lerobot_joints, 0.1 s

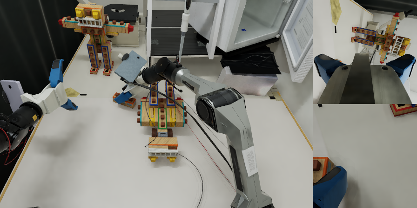R joints 24 131 -106 42 36 72, 501 86 39, 29 64 -71, 91 -41 0, 53. L joints 4 70 -28 34 -18 12, 421 248 175, 94 -12 -33, 34 13 93, 47. Camera -136 -16 705, 66 -5 -75, -3 -100 5
{"right_j1.pos": 23.7, "right_j2.pos": 131.0, "right_j3.pos": -106.0, "right_j4.pos": 41.7, "right_j5.pos": 35.5, "right_j6.pos": 72.3, "right_grip.pos": 37, "left_j1.pos": 3.7, "left_j2.pos": 70.0, "left_j3.pos": -28.0, "left_j4.pos": 34.4, "left_j5.pos": -18.3, "left_j6.pos": 12.4, "left_grip.pos": 33}

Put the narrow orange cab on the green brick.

{"right_j1.pos": 24.3, "right_j2.pos": 132.7, "right_j3.pos": -107.1, "right_j4.pos": 42.5, "right_j5.pos": 35.1, "right_j6.pos": 71.3, "right_grip.pos": 37, "left_j1.pos": 3.7, "left_j2.pos": 70.0, "left_j3.pos": -28.0, "left_j4.pos": 34.4, "left_j5.pos": -18.3, "left_j6.pos": 12.4, "left_grip.pos": 33}
